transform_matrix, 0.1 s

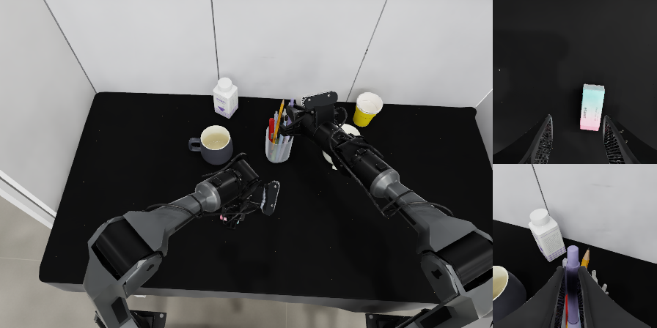R 471 -55 220, 80 44 -40, 42 -90 -14, 8. L 283 77 60, 11 6 -99, -98 18 -10, 39. Camera -48 51 900, 48 0 -88, 2 -100 1
right matrix: 0.425 0.419 0.802 0.471 0.053 -0.896 0.440 -0.055 0.904 -0.144 -0.403 0.220; gripper: 0.008
left matrix: -0.171 -0.979 0.109 0.283 -0.982 0.178 0.062 0.077 -0.080 -0.097 -0.992 0.060; gripper: 0.039

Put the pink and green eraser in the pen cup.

right matrix: 0.346 0.438 0.830 0.479 0.042 -0.891 0.453 -0.052 0.937 -0.122 -0.326 0.233; gripper: 0.000
left matrix: -0.220 -0.974 0.062 0.274 -0.969 0.225 0.103 0.079 -0.114 -0.037 -0.993 0.058; gripper: 0.040
